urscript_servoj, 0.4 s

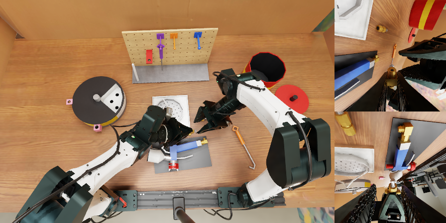R joints 11 105 72 -71 -41 82, 251 -88 114, -31 61 -73, -95 -29 16, 43. L joints -37 86 34 11 35 -78, 231 -45 113, 15 -84 -53, 32 -46 83, 16. Camera 68 26 801, 34 0 -94, -3 -100 -1
servoj([0.1997, 1.8320, 1.2505, -1.2377, -0.7143, 1.4371]) # right
rq_move(142) # right
servoj([-0.6429, 1.4928, 0.6007, 0.1872, 0.6114, -1.3540]) # left
rq_move(214) # left

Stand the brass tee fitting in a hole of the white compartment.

rq_move(140) # right
servoj([-0.4911, 1.3414, 0.6624, -0.0927, 0.7036, -1.1747]) # left
rq_move(255) # left
